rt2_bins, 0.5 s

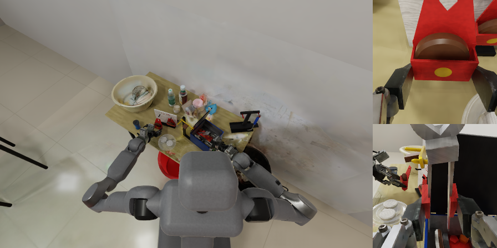R 461 -36 216, 67 72 -17, 74 -65 20, 37. L 588 289 67, 78 -29 -55, -34 -94 1, 62. Camera -101 48 1292, 51 2 -86, 2 -100 -1

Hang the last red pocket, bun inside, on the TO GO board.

0 128 128 128 128 128 128 157 140 131 126 129 128 131 107
